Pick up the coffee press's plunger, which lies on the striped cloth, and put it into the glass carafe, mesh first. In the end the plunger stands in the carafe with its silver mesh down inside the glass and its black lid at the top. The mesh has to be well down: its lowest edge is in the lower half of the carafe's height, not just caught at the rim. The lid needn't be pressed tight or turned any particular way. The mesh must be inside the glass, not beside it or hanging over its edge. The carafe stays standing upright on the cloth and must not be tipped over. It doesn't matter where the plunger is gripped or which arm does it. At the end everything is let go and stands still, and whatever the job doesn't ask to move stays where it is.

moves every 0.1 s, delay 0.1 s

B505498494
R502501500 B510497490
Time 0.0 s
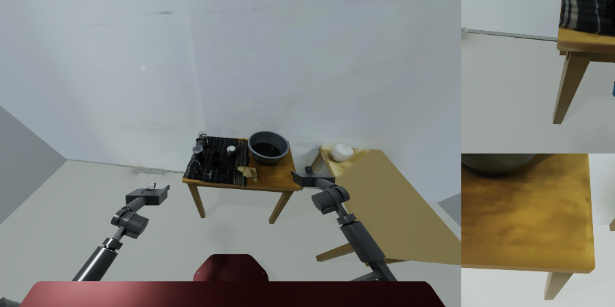C547 R596666373502566575600501497074e601628253 L407679361499565576600502500074e403631238 E500547

B514495486
B516494484
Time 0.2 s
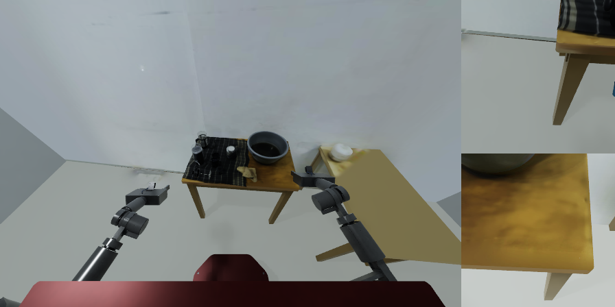C547 R597666373502566575600501497074e601628253 L407679362499565576600502500074e403631239 E500547

B517494484
B517494484
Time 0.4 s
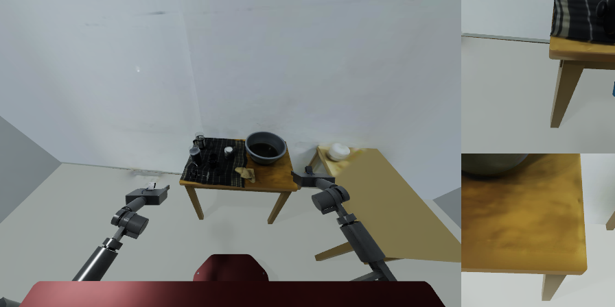C546 R595662370502566575600501497074e600625250 L406676357499565576600502500074e402628235 E500547

B517494484
B517493484
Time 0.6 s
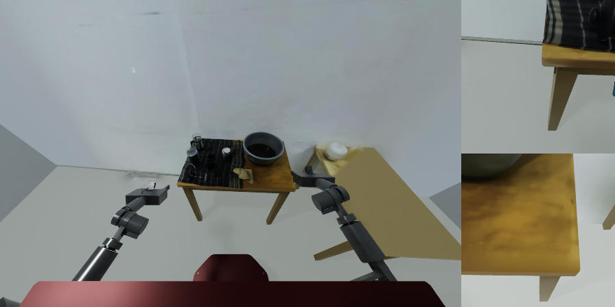C546 R598663372502566575600501497074e602625252 L408677361499565576600502499074e404628238 E500547

B517493483
B517493483
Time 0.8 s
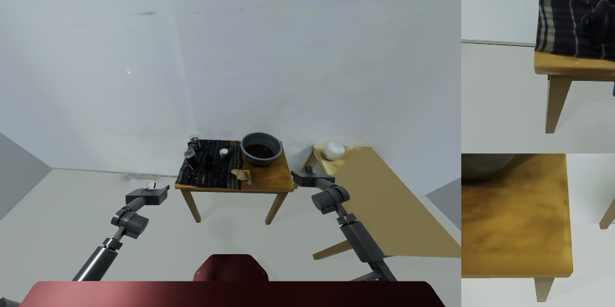C547 R593665370502566575600501497074e598627249 L404679358499565576600502500074e400630235 E500547

B517494483
B517494484
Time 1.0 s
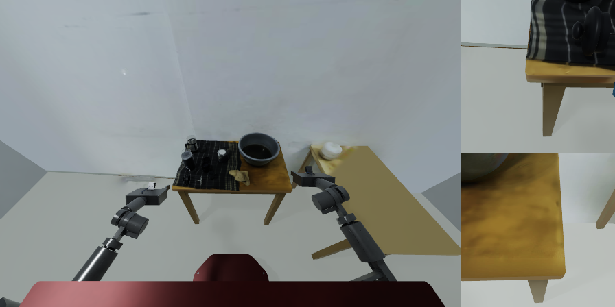C547 R592665366504566575600501494074e593627245 L403679359501565576600502497074e395631236 E500547

B517494484
B517493484
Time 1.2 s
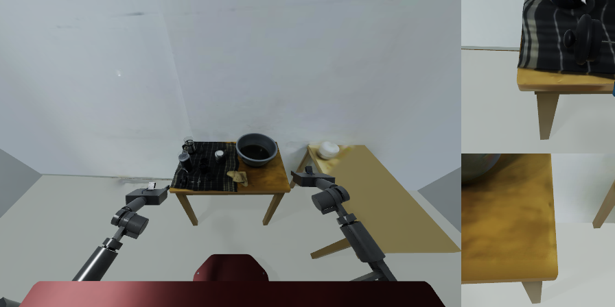C547 R592666365502566575600501497074e597629245 L403680353499565576600502499074e399632231 E500547

B517493484
B517493484
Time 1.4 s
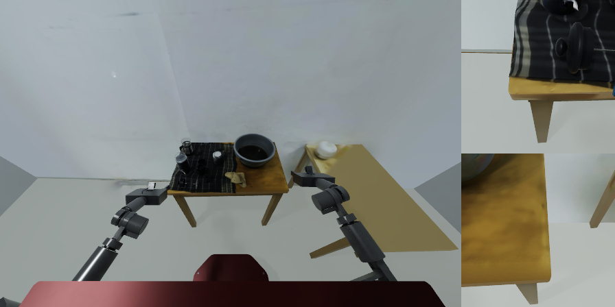C547 R594666368501566575600501498074e600628248 L405680353498565576600502501074e403631231 E500547

B517494484
B516494483
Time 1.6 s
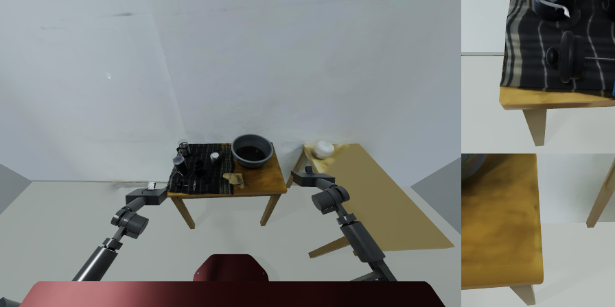C547 R593666368501566575600501497074e598629247 L403680355499565576600502500074e400632232 E500547

B516494483
B516494483
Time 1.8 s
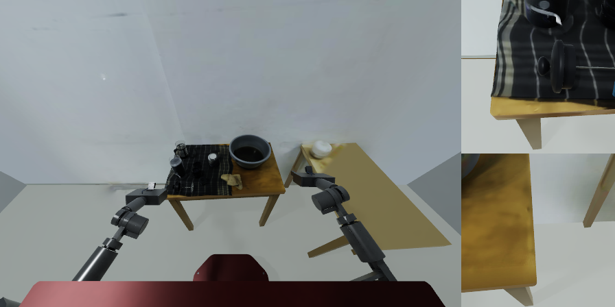C547 R594661369502566575600501497074e598624249 L404675358499565576600502500074e400627235 E500547

B517494484
B517494484
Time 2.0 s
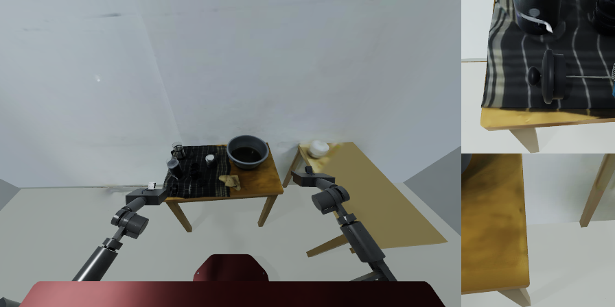C547 R598667367502566575600501497074e603629247 L409680355499565576600502500074e405632232 E500547

B517493484
B517493484
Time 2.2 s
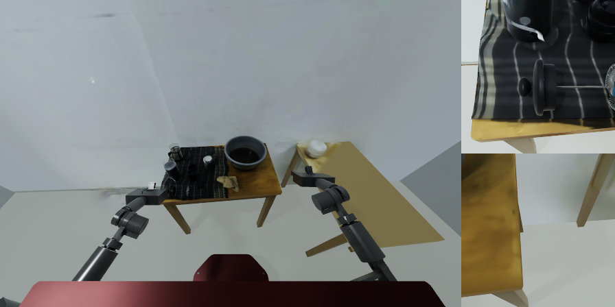C547 R595664367502566575600501496074e598627246 L405678356500565576600502499074e400630234 E500547

B517493484
B517494484
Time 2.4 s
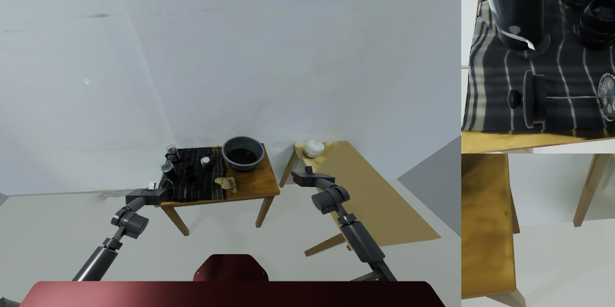C547 R600663370502566575600501496074e604626249 L410677359499565576600502499074e406629236 E500547

B517494484
B517494483
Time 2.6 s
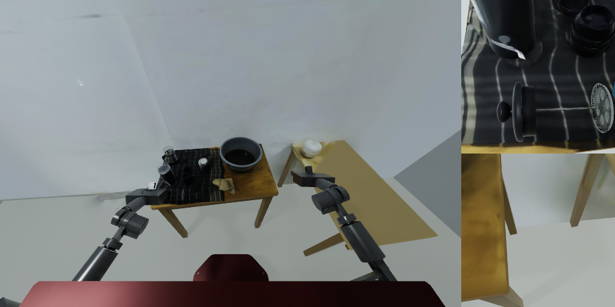C546 R595660372501566575600501497074e600622251 L406674359499565576600502500074e402625236 E500547

B517494483
B517494483
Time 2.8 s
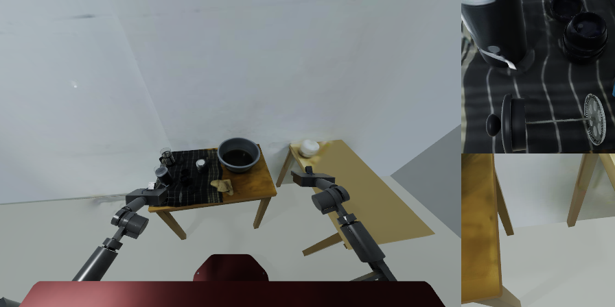C547 R596666369502566575600501497074e601628248 L407679357499565576600502500074e403631234 E500547

B517494484
B517494484
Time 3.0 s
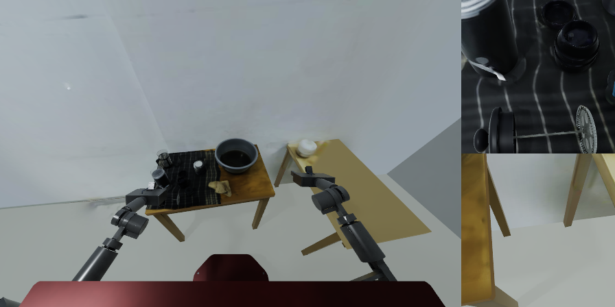C547 R594663367502566575600501496074e598626246 L404677356499565576600502499074e400629233 E500547

B517493484
B517493484
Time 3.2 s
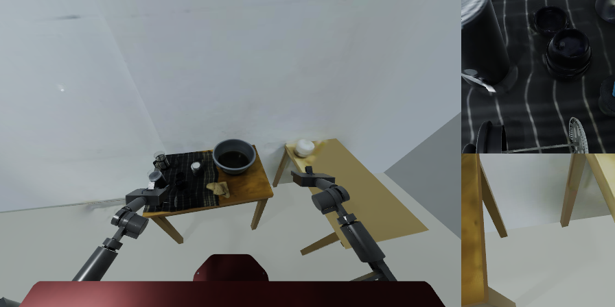C546 R593664369501566575600501498074e599627249 L404678355498565576600502501074e401630233 E500547

B517493484
B517494484
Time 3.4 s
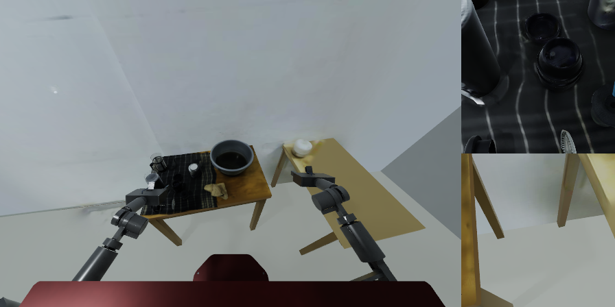C547 R593665372501566575600501497074e599627251 L404679359499565576600502500074e401630236 E500547

B517494484
B517494483
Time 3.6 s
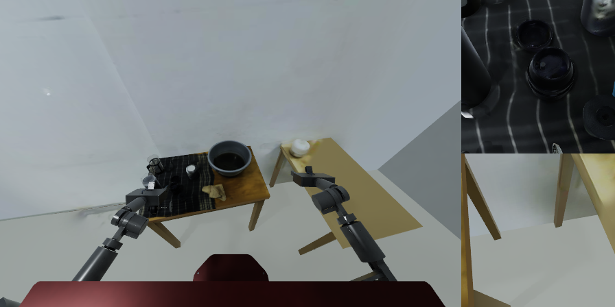C546 R594665370502566575600501497074e598627250 L404678359499565576600502499074e400630236 E500547

B517494483
B517494484
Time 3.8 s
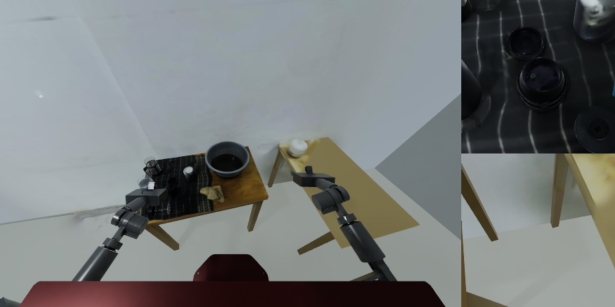C547 R597669371501566575600501498074e603632251 L408683357498565576600502501074e405635235 E500547

B517494484
B517494484
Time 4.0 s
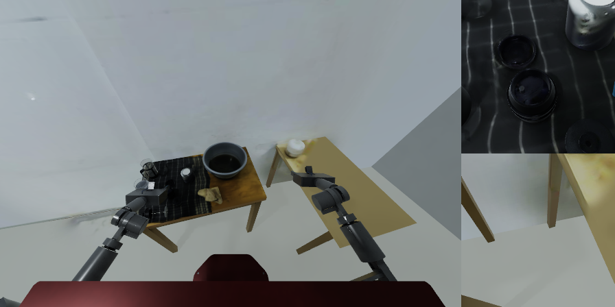C546 R594661371501566575600501497074e600624251 L405675358499565576600502500074e402627236 E500547

B517494484
B517494483
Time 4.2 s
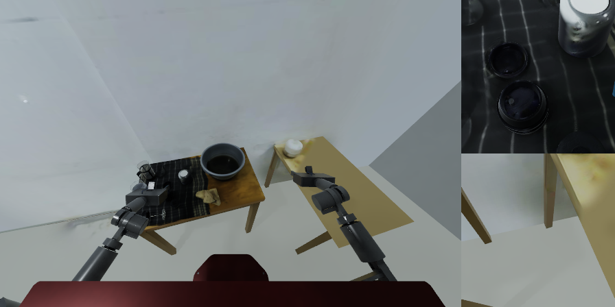C548 R593667364502566575600501496074e597629243 L404681353500565576600502499074e399632231 E500547

B517494483
B517494484
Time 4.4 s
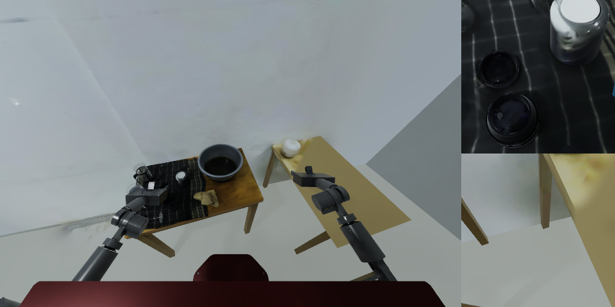C547 R594668367501566575600501499074e601631247 L405682352498565576600502501074e403634230 E500547

B517494484
B517494484
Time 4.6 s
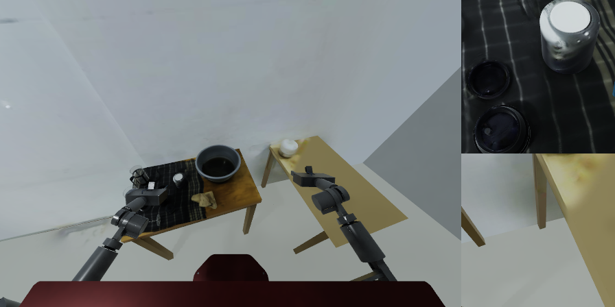C547 R595664368502566575600501497074e600627247 L406678356499565576600502500074e402630233 E500547

B517494484
B517494483
